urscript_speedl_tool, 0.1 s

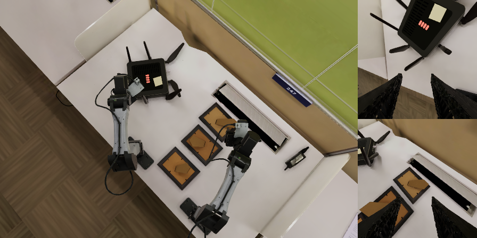R 269 1173 254, 1 70 71, 100 3 -4, 61. L -258 1172 446, -10 87 48, 63 44 -65, 59. Camera 1384, 0 97 26, 100 0 0

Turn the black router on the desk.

speedl(in_tool([0.000, 0.000, 0.000, 0.00, 0.00, 0.00]), a=5) # right
rq_move(92) # right
speedl(in_tool([-0.096, -0.111, 0.057, -0.58, 0.16, 0.81]), a=5) # left
rq_move(92) # left
